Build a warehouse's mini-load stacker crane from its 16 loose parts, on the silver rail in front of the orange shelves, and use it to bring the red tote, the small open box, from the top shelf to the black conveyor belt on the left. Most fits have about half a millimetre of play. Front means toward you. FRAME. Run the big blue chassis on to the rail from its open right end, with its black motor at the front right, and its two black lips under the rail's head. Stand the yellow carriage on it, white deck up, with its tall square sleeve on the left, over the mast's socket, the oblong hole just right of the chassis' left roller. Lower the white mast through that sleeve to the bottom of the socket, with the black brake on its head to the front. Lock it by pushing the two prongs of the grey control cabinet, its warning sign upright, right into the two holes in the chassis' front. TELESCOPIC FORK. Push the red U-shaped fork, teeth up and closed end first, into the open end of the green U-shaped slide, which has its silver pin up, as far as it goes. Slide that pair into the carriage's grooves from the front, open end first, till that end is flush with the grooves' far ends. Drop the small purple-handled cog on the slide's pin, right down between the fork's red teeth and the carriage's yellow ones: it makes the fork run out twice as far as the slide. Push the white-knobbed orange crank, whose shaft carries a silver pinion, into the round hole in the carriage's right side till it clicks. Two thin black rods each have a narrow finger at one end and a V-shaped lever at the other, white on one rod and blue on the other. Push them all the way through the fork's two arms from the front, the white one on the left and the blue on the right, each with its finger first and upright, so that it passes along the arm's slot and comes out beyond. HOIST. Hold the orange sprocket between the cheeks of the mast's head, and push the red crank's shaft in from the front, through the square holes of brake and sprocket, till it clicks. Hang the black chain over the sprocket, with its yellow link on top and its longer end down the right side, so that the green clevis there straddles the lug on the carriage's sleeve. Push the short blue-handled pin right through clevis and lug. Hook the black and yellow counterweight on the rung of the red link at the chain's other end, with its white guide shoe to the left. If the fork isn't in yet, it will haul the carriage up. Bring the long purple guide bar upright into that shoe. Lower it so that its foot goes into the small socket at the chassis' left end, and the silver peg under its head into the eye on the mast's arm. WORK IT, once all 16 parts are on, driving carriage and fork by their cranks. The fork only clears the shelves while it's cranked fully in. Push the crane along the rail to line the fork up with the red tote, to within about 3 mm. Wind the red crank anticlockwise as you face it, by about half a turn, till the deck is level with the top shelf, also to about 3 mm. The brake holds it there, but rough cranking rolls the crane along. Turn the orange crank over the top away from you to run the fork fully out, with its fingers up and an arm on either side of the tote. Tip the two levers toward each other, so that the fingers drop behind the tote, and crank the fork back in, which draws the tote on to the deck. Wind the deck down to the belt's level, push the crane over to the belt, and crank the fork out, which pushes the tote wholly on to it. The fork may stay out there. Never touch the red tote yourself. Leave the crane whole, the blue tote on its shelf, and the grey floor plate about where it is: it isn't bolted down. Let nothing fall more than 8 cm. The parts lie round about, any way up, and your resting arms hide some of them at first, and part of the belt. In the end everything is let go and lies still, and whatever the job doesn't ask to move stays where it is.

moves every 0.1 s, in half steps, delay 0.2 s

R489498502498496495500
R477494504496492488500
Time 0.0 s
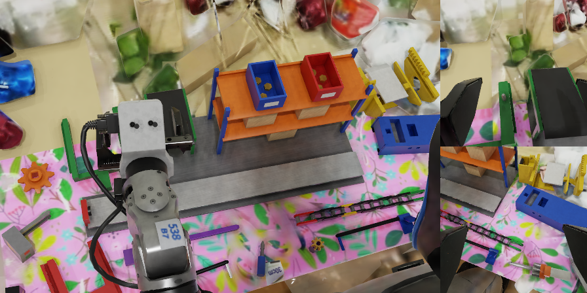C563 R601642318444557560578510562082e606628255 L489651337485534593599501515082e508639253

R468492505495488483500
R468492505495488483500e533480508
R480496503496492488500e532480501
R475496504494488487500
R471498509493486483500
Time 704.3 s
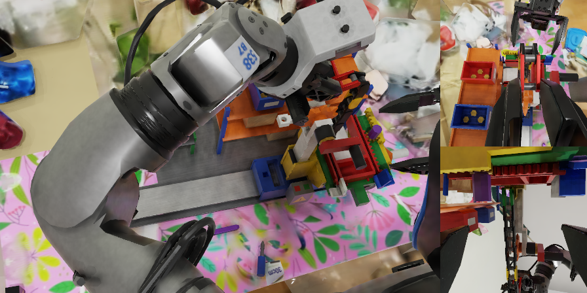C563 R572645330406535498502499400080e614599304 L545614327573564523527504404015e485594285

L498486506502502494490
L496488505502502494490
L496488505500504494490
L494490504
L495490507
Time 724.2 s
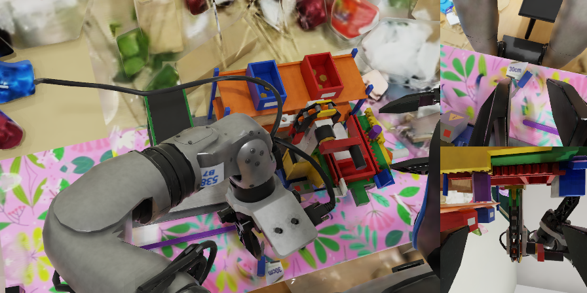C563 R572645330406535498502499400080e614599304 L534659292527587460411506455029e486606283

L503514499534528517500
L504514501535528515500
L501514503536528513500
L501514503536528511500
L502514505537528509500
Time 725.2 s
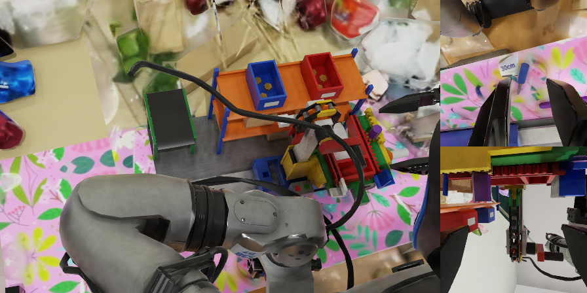C563 R572645330406535498502499400080e614599304 L534666288501600501400501500029e489607285

L502512511524520498500e502500501
L502512511522520497500
L503506510516512497500
L504502506508506496500
L503500503
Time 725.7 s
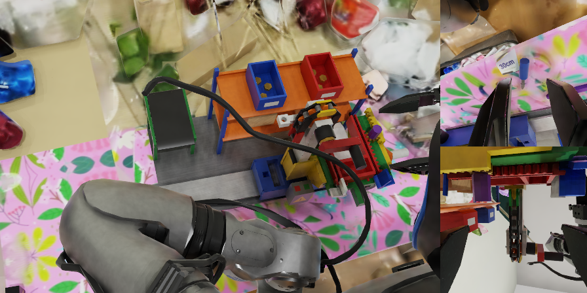C563 R572645330406535498502499400080e614599304 L534668289502599516401499514029e489608284

L503500503
L503500503
L503500503
L503500503
L503500503
hold
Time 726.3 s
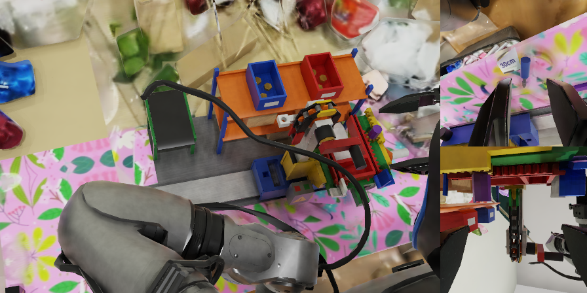C563 R572645330406535498502499400080e614599304 L534668289503599517401500515029e489608284

hold
L502516507497498501500
L502530511
L500530511497496501500
L497526508
L498522506
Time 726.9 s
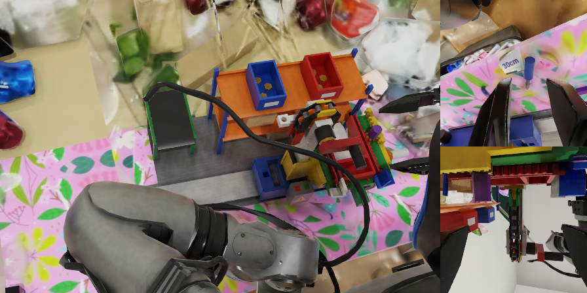C563 R572645330406535498502499400080e614599304 L535672291503599516401501514029e490610284

L499516504
L499514504
L499516504
L499516504
L499514504
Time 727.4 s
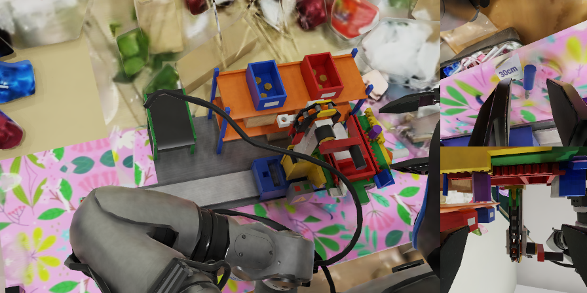C563 R572645330406535498502499400080e614599304 L535676291503599516401501513029e491611284

L499512504
L499512502
L499512502
L499508502
L499504502
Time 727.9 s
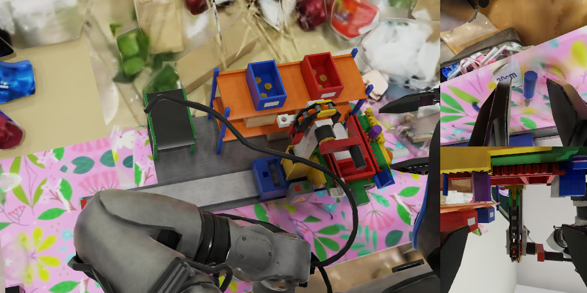C563 R572645330406535498502499400080e614599304 L535678292503599516401501513029e491613284

hold
hold
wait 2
L499502502500500500470
L499502502500500500470
L500500500500500500484
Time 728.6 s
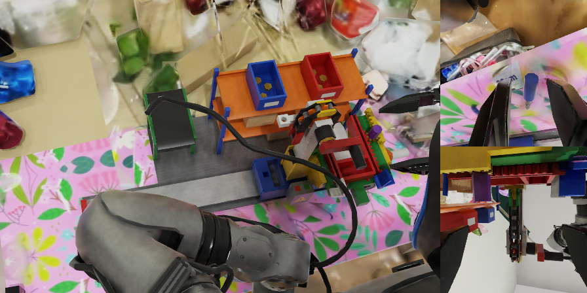C563 R572645330406535498502499400080e614599304 L535679292503599516401500513016e491613284

L500500500500500500490
L500500500500500500490
L500500500500500500490
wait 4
L500490500
L500480500
L500456500
L502438501
L512448509502494484490
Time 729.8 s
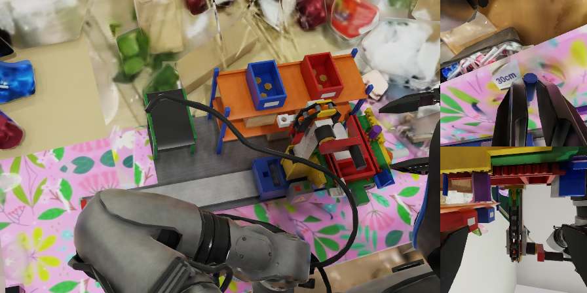C563 R572645330406535498502499400080e614599304 L534676292502599516401500513010e490611284

L522464515501492468490
L526476522504488459490
L530476524505490457490
L532476524506490455490
L532476529507490456490
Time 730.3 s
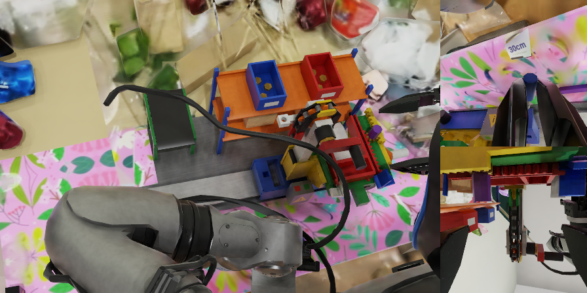C563 R572645330406535498502499400080e614599304 L537669295520596518402519506010e485607281

L530478528507488456490
L527478531507488456490
L524476532507486456490
L524474532507488456490
L524474532507488458490
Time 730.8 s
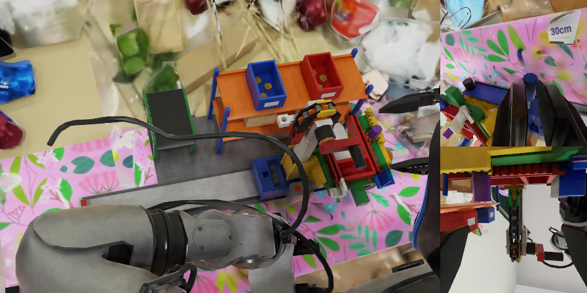C563 R572645330406535498502499400080e614599304 L543665299549584524414550499010e481607276

L524474534509486458490
L522476533507486458490
L519474535507484456490
L519474537507484456490
L519474535507484458490
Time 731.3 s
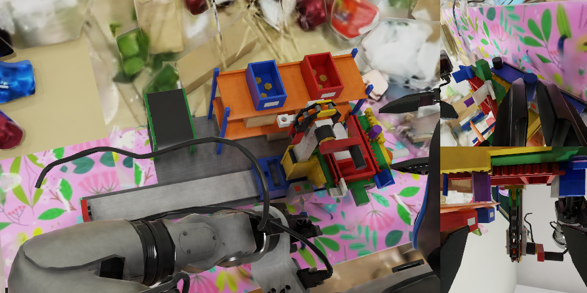C563 R572645330406535498502499400080e614599304 L548660305570563532434575495010e480610272

L519474537507486458490
L516474533507486462490
L509480527506490472490
L507482522504490476490
L507482522504490478490
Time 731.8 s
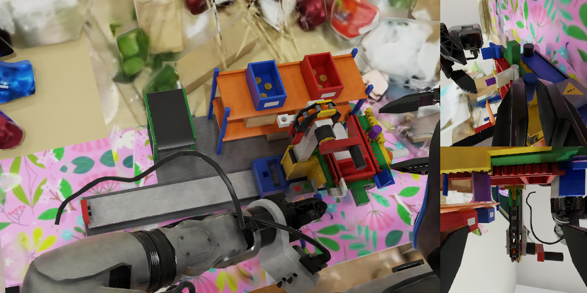C563 R572645330406535498502499400080e614599304 L553657309582540540459591493010e482615271

L508484520504490478490
L507484522504492478490
L502488518503494486490
L498490518501496492490
L496492516
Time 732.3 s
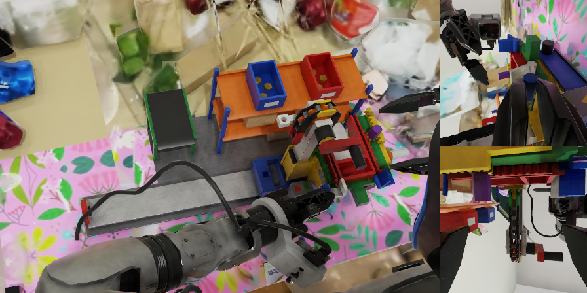C563 R572645330406535498502499400080e614599304 L555655312585527545473596494010e483618271

L497494514
L498492512
L498490510
L498490510
L499490508
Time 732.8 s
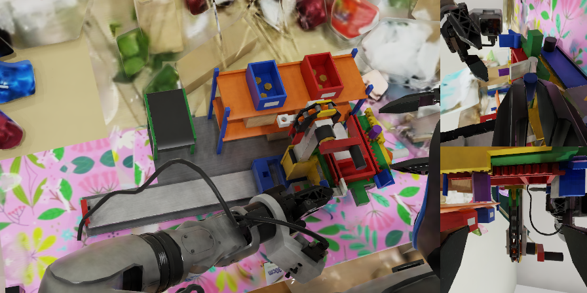C563 R572645330406535498502499400080e614599304 L554655313585526545474596493010e484618271

L499490508
L499490508
L499490508
L499490508
L500492506
L499496504
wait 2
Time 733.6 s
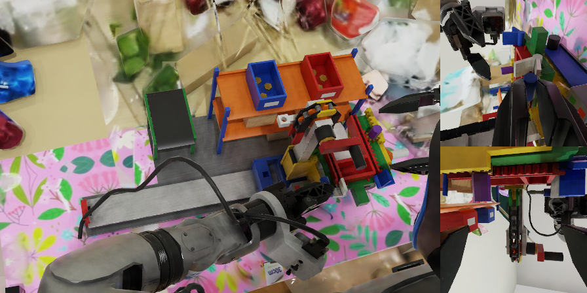C563 R572645330406535498502499400080e614599304 L554654314585525546475597493010e484618271

hold
L499498504502498501490
L498498506
L498498506504496501490
L498500506
L498500506504496501490
L499502504
L501500503
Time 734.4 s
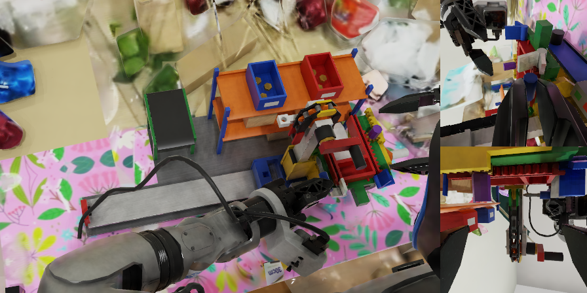C563 R572645330406535498502499400080e614599304 L554653315584524548475597494010e484618271

hold
hold
hold
hold
hold
